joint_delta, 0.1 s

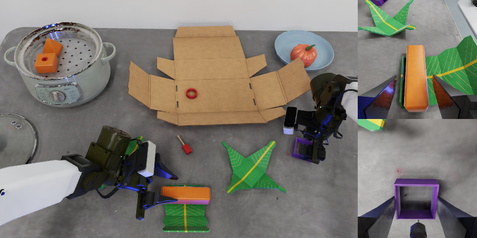R joints -6 114 83 -57 0 -73, 375 -340 16, -1 -1 -100, 94 -35 0, 53. L joints -30 97 45 -2 46 47, 249 13 55, -3 -83 -56, -100 3 0, 47. Camera 1 9 689, 57 -1 -82, -1 -100 1

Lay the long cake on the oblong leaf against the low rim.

R500500500500500500459 L467413498430432497493
